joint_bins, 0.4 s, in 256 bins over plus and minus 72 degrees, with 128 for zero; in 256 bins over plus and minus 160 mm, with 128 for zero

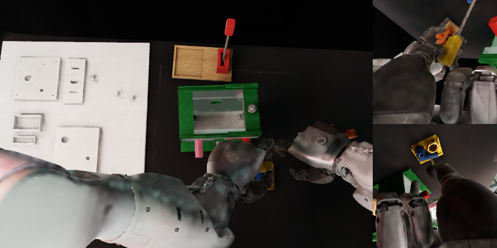R joints 124 -51 -65 113 -90 -14 -5, 371 -171 109, -7 14 -99, -90 -44 0, 24, tips -42 -81 197, -39 -110 196, -20 -78 101, 0 -78 92, 18 -85 81. L joints 128 -2 -52 118 -31 -50 -31, 352 -112 183, 3 -52 -85, 100 2 2, 16, tips -45 85 193, -43 109 193, -20 76 99, 0 77 93, 18 84 83. Camera 248 51 965, 24 0 -97, 0 -100 0

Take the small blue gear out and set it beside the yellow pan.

108 138 135 117 125 121 122 64 128 128 128 128 128 128 128 128 128 128 128 128 128 128 128 128 128 128 128 128 128 128 0 128 128 128 128 128 128 128 128 128 128 128 128 128 128 128
